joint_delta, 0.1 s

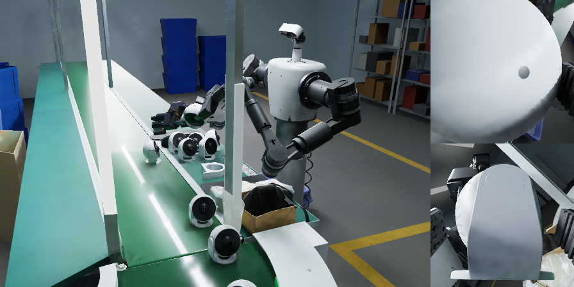R joints -50 108 122 -53 72 122 -38, 552 -57 358, -32 91 28, 55 41 -73, 80. L joints 20 83 -41 -101 -68 75 -52, 504 23 392, 24 -79 -57, -55 -59 59, 77. Camera 1034 1676 866, -32 -88 -34, -94 34 0

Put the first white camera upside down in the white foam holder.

R500500500500500500500494 L500500500500500500500459
